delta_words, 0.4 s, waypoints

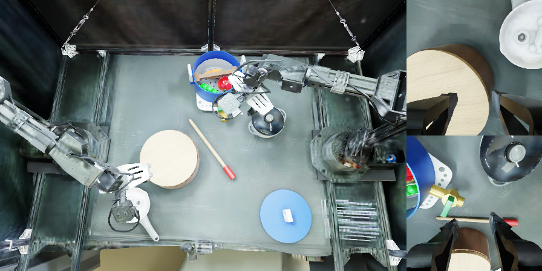R 126 762 322, -14 98 -11, 63 0 -78, 43. L -189 773 104, 27 96 7, -93 27 -23, 38. Camera 924, 0 96 29, 100 0 0

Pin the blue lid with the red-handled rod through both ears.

R right 68 down 29 near 142 tipaway 4 ccw 26 tipright 4 open 1 L right 123 up 23 away 45 tipnear 1 ccw 10 tipleft 7 open 7
